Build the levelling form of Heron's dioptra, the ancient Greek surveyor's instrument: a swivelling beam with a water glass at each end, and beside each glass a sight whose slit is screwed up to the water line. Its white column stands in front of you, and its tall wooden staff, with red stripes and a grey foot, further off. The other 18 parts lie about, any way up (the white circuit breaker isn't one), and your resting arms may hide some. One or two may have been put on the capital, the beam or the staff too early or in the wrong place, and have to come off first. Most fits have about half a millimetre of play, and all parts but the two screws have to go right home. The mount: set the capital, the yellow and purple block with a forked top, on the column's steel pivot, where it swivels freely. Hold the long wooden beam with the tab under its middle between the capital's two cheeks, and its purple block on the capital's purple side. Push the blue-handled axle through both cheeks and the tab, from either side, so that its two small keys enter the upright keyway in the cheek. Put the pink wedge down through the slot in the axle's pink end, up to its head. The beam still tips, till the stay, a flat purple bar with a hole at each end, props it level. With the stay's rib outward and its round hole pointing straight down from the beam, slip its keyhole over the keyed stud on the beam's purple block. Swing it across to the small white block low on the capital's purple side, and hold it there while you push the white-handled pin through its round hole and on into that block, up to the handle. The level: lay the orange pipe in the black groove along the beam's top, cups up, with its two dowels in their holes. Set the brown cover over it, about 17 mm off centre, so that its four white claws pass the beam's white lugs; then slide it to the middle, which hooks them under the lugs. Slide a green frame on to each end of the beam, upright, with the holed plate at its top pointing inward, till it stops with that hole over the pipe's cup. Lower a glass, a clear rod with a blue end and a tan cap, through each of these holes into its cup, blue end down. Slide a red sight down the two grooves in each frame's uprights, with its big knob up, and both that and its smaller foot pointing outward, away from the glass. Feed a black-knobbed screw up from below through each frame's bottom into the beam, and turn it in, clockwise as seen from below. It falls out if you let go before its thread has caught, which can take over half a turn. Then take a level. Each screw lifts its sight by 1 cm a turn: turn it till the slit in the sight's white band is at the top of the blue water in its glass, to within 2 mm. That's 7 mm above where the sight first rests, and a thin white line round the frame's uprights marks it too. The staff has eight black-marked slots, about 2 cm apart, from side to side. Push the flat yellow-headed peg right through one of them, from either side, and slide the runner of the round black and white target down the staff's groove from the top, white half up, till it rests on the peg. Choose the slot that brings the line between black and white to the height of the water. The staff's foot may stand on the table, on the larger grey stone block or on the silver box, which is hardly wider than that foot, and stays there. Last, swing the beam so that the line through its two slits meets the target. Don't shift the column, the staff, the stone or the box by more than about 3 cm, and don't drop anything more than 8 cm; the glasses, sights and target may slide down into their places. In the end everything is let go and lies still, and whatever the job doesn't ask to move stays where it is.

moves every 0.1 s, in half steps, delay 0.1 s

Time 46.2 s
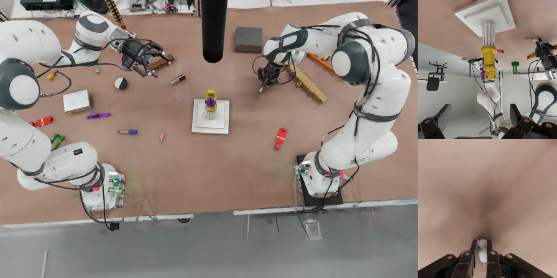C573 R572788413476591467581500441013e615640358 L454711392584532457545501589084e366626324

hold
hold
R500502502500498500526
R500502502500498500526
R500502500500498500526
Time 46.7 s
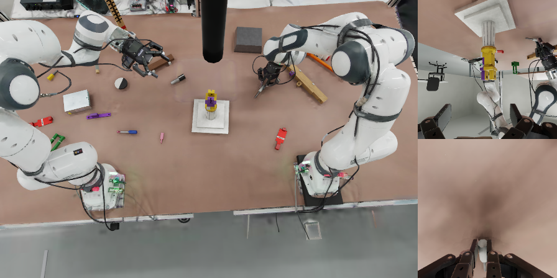C573 R572788413476591467581500441018e615640358 L454711392584532457545501589084e366626324

R500500500500498500517
R502500500500498500505
hold
hold
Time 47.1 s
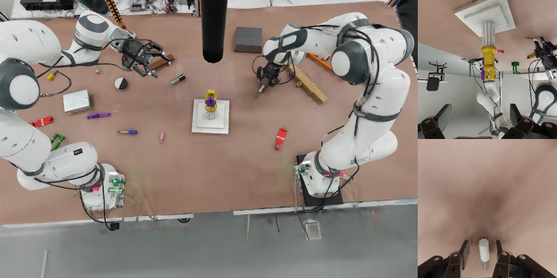C573 R572788414476591467581500442039e615641358 L454711392584532457545501589084e366626324

hold
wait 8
R502494500498500500538
R504488502498500500538
R511470509500498500538
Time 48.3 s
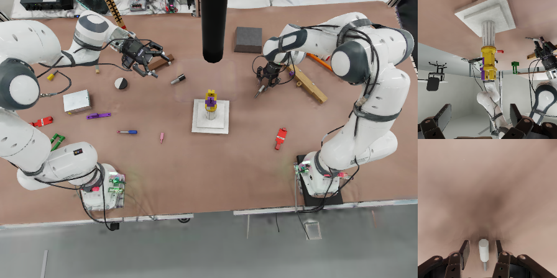C573 R572788414477591467582500442045e615640358 L454711392584532457545501589084e366626324

R521456515502498500526
R543442521506490500513
R563432520510482499500
R593432516518466497500
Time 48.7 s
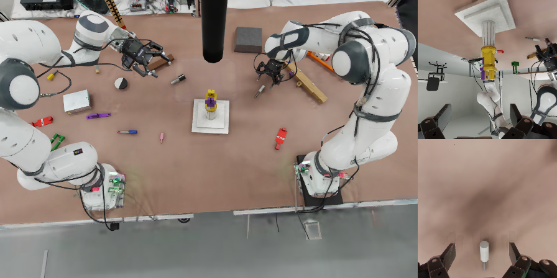C573 R575785417478592468584500445077e616640357 L454711392584532457545501589084e366626324

R616438511526456496500
R632448498530444494500
R641456489535436492500
R638460481535432490500
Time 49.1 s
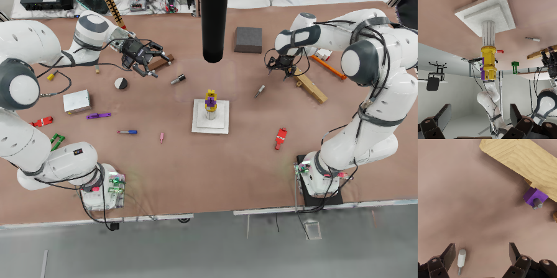C573 R595778423490597477596503472077e621634352 L454711392584532457545501589084e366626324

R632460476533428490500
R620456472531426490500
R612454469529426490500
R600454464527426490500
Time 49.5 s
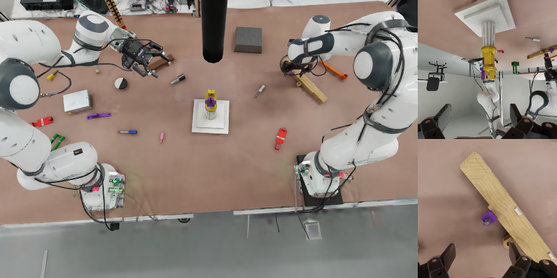C573 R613776423501599488600500507077e625629345 L454711392584532457545501589084e366626324

R593454460525424490500
R579456457521430489500
R567458456519436491500
R546464463514452495500
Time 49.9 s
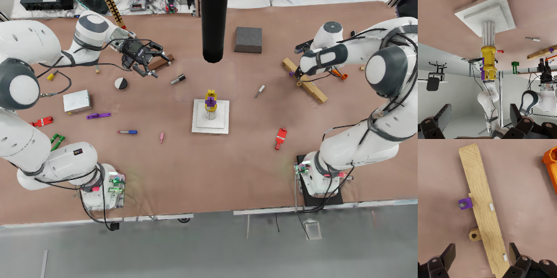C573 R627772421510599501589491545077e629624337 L454711392584532457545501589084e366626324

R530470468512466497500
R516476475508480499500
R505480480506490500500
R501482484506496500500
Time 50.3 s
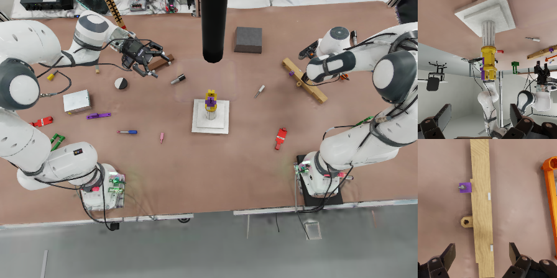C573 R632769418512599506579487560077e630622331 L454711392584532457545501589084e366626324

R501484488506498502500
R501484488506500502500
R501484486
R503486486
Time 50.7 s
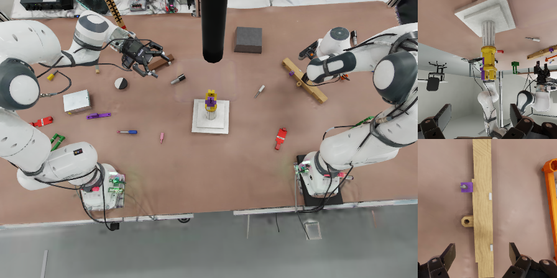C573 R632769418512599507578486561077e630622330 L454711392584532457545501589084e366626324

R503488488
R502492494
hold
hold
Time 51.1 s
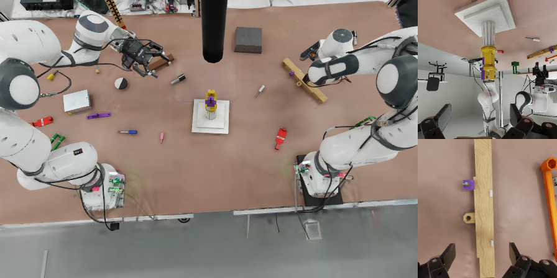C573 R632767416511599509579486560077e631621327 L454711392584532457545501589084e366626324

R500504504
R500506504
R500506504
R500506504
R500506504
R500506504
R500506504
R500506504
R500510504
R500514506
R502528506
R503540508
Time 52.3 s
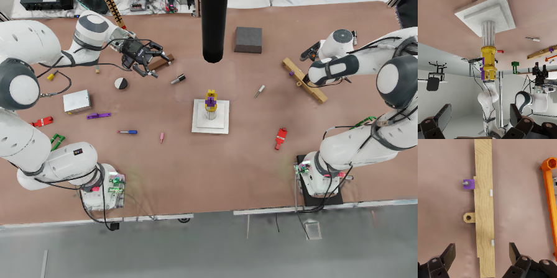C573 R632768416511599509579486560077e631621328 L454711392584532457545501589084e366626324

R505552508
R507560510
R509560513
R509558515
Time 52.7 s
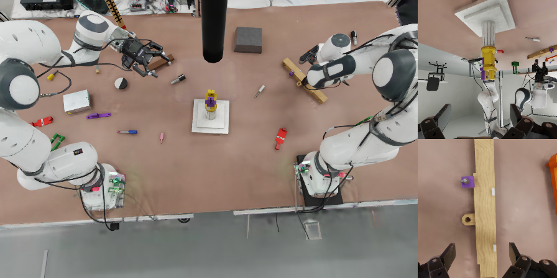C573 R633774416510599509578487560077e631623333 L454711392584532457545501589084e366626324

R507550514
R505544514
R503538512
R501534512
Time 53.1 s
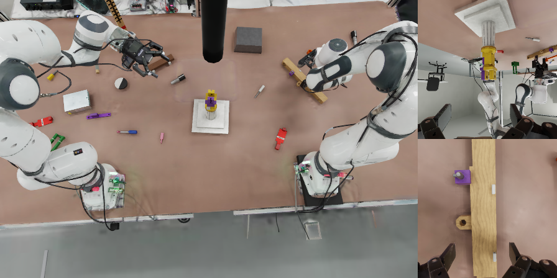C573 R634782416510599509578487561077e631626341 L454711392584532457545501589084e366626324

R499528512
R499524510
R497518510
R497512508
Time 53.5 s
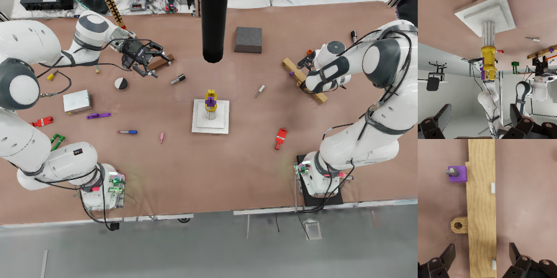C573 R635786417510599509578487561077e630629345 L454711392584532457545501589084e366626324

R495508508
R493504508
R493502508
R494502506
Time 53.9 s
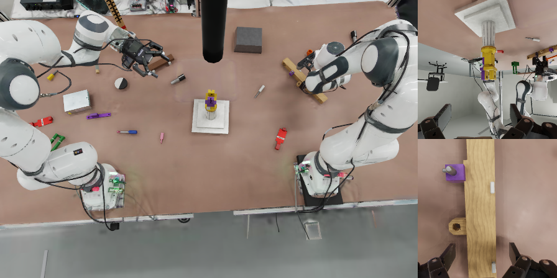C573 R635787417510599509578487561077e630629346 L454711392584532457545501589084e366626324

R494502506
R494502504
R496502504
hold
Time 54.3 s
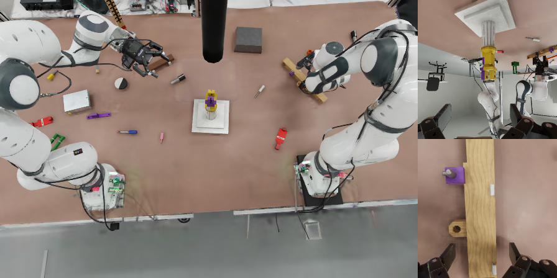C573 R635787418511599509579486560077e630630347 L454711392584532457545501589084e366626324

hold
hold
hold
hold
R500498498500500500460
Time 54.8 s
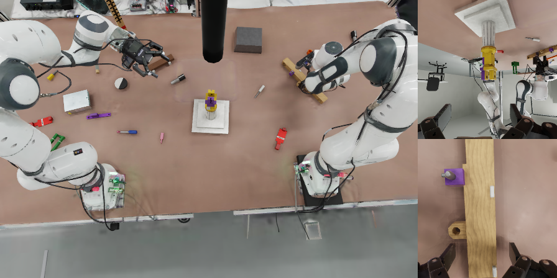C573 R635787418511599509579486560077e630630347 L454711392584532457545501589084e366626324

R500498498500500500460
R500498498500500500460
R500498498500500500460
R500498498500500500460
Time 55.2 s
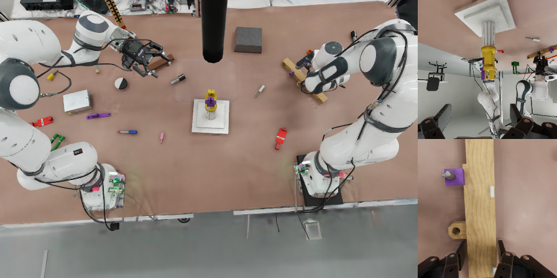C573 R635787418511599509579486560042e630630347 L454711392584532457545501589084e366626324

R500498498500500500461
R500498498500500500461
R500498498500500500461
hold
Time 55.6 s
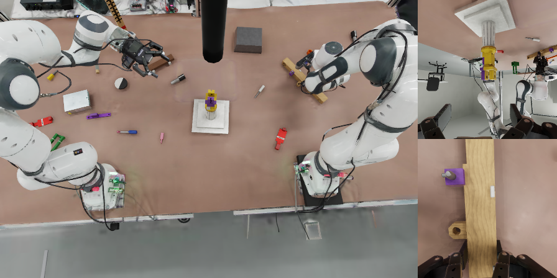C573 R635787418511599509579486560039e630630346 L454711392584532457545501589084e366626324

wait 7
R500492498
R500486498
R496464498
R490444497502498498490
R472416498510494495490
R452394495516492493490
R425380485525488488490
R405374476529486486490
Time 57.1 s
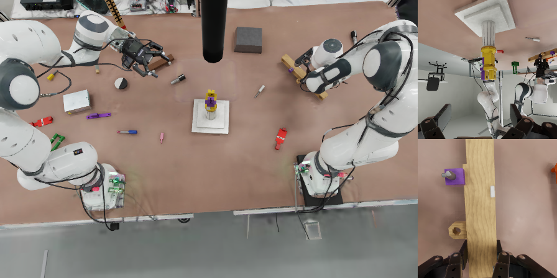C573 R631779420514598514576480562039e629626340 L454711392584532457545501589084e366626324

R390374471535484484490
R384376470537482482490
R382378470539480482490
R382380472539480480490
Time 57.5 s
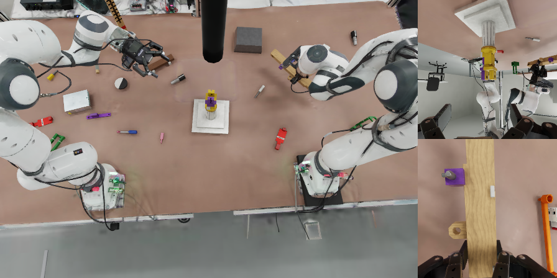C573 R613764417520592532567463564039e629620324 L454711392584532457545501589084e366626324

R382382472539480480490
R382382472541482479490
R382384472541482479490
R380386470541482479490
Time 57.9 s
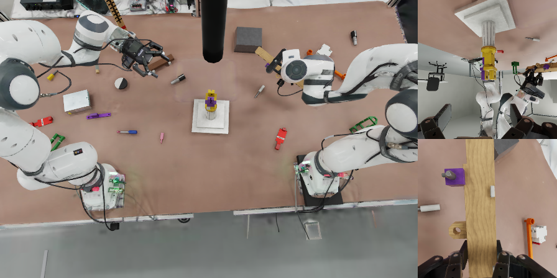C573 R593749412524582551556445562039e629618309 L454711392584532457545501589084e366626324

R380388470541480479490
R376388472541480479490
R372390472543480481490
R366394469541480481490
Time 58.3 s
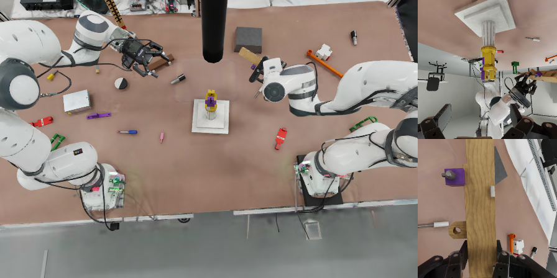C573 R575736406526568569543428555039e628618300 L454711392584532457545501589084e366626324

R364400465541480481490
R360404461541480481490
R356416457539480480490
R353430452537480478490
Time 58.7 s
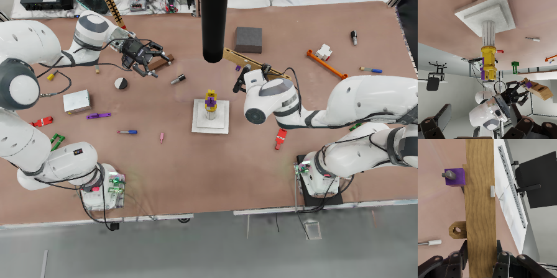C573 R556721399522548585530414541039e625618297 L454711392584532457545501589084e366626324

R349446446537480478490
R346456440535482478490
R346470432535482478490
R349480424533482478490
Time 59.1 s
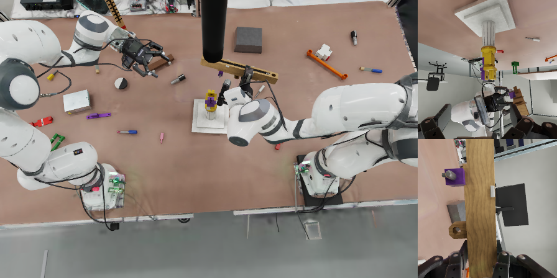C573 R536709389515525596516404523039e617619301 L454711392584532457545501589084e366626324

R363498423531484480490
R377514422529488482490
R406532438521492485490
R429544451515496487490
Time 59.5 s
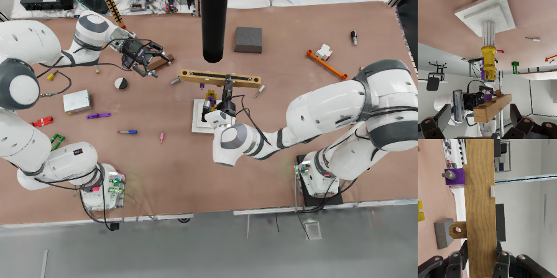C573 R517706377506505600505400505039e603623311 L454711392584532457545501589084e366626324

R456540473507500490490
R475530486504504494490
R486514495502506496490
R492502499
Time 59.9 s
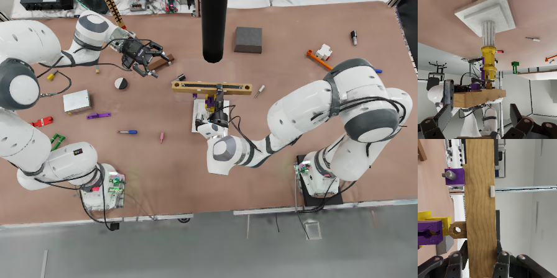C573 R510713372503500600501400500039e593629317 L454711392584532457545501589084e366626324

R494496500
R496496498
R496496498
R496498498
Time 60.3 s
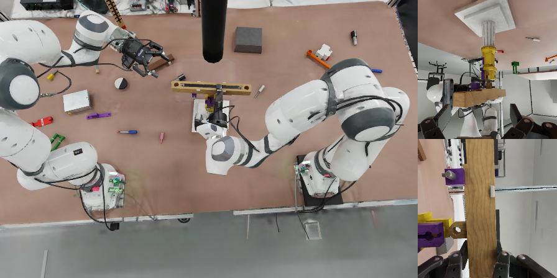C573 R510712372504499600501400499039e591630317 L454711392584532457545501589084e366626324

R496500498
R498502498
R498504498
hold
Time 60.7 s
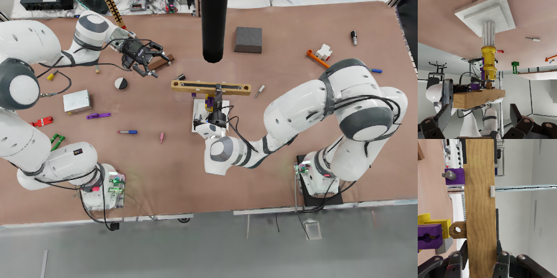C573 R509712372505499600501400499039e590630318 L454711392584532457545501589084e366626324

hold
hold
R504498498
R504498498
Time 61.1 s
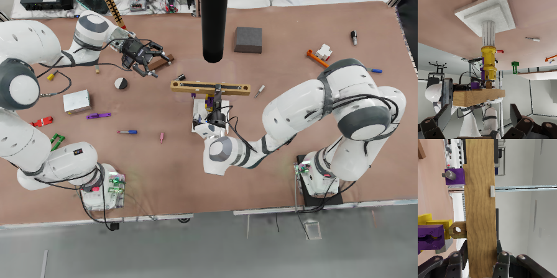C573 R509713372505499600500400499039e590631318 L454711392584532457545501589084e366626324

R504498498
R504498500
R506498500
R506500500
R506502500
R508504501
R506504500
R506502500
R506502500
R506502500
R506502500
R506502500
R504502500
hold
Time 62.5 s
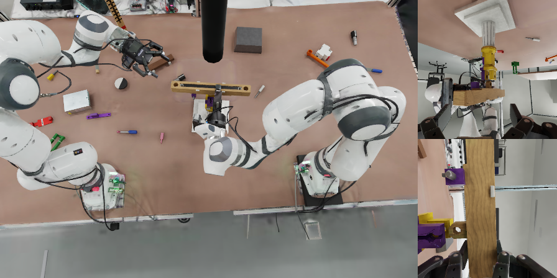C573 R509713372505499600499400499039e590631318 L454711392584532457546501589084e366626324

hold
hold
R502502502
R502504502
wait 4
R500504502
R500506502
R500508502500498504490
R498510502
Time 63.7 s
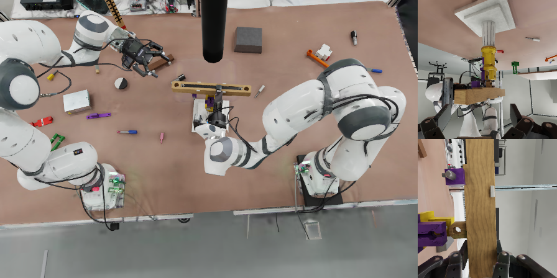C573 R510714372505499600500400499039e590631318 L454711392584532457546501589084e366626324

R498512502
R496514502
R494512502
R494510502
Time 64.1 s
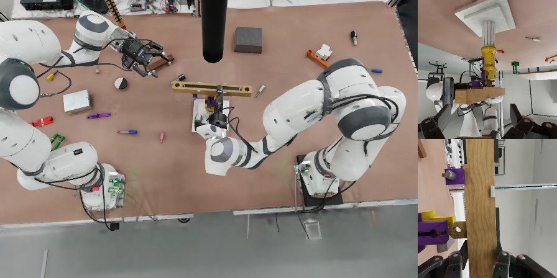C573 R510714372505499600501400499039e590631318 L454711392584532457546501589084e366626324

R492510501
R492508501
R492508501
R492506501
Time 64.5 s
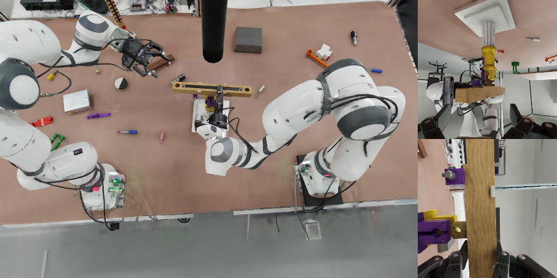C573 R510715372505500600501400500039e589631319 L454711392584532457546501589084e366626324

R492502501
R492498501
R490496501
R492496501
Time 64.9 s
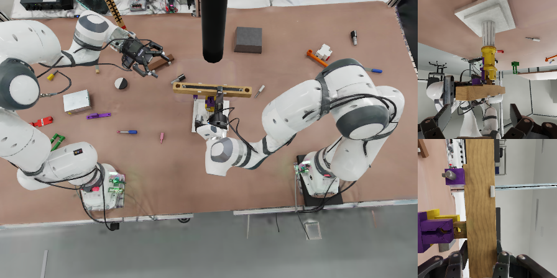C573 R510716372505500600501400500039e589631319 L454711392584532457546501589084e366626324

R492498501
R494500502
hold
hold
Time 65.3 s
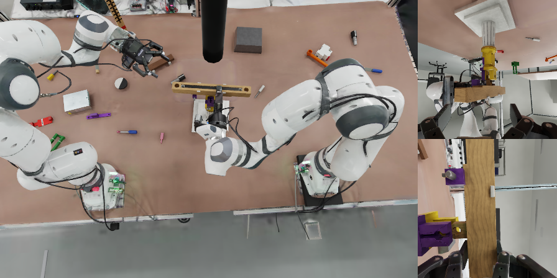C573 R510715372505499600501400499039e589632319 L454711392584532457546501589084e366626324

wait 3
R500506500
R500512500
R500518500
R500520500500498498490
R500522500
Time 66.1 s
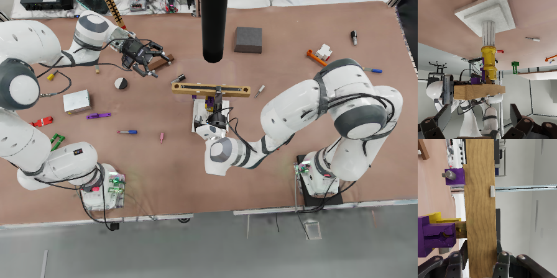C573 R509717372504500600501400500039e588632319 L454711392584532457546501589084e366626324

R502522500
R504514500
R504508498
R504502498
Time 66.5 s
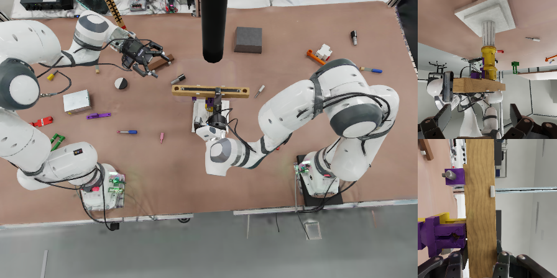C573 R509720372503500600499400500039e587633320 L454711392584532457546501589084e366626324

R504498498
R504496498
R504496498
R504496498
R504496498
